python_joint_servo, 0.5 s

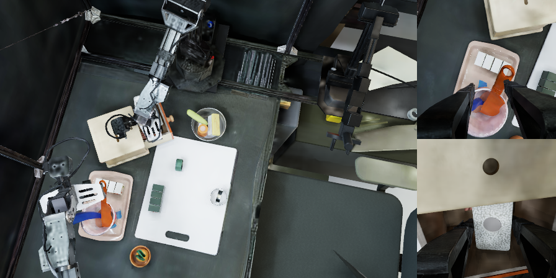R joints -17 -4 36 -6 63 46, 91 -216 73, 7 -13 -99, 51 -85 15, 38. L joints 26 2 -5 -2 65 1, 200 50 261, 17 -43 -89, -91 -41 2, 29. Camera -154 107 1286, 4 -24 -97, -98 -20 1
right.servo_j([-0.290, -0.071, 0.637, -0.101, 1.098, 0.805])
right.gripper.move(0.038)
left.servo_j([0.457, 0.034, -0.092, -0.032, 1.126, 0.019])
left.gripper.move(0.029)

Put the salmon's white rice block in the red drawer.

right.servo_j([-0.275, -0.049, 0.676, -0.105, 1.038, 0.819])
right.gripper.move(0.025)
left.servo_j([0.457, 0.033, -0.092, -0.032, 1.126, 0.020])
left.gripper.move(0.030)
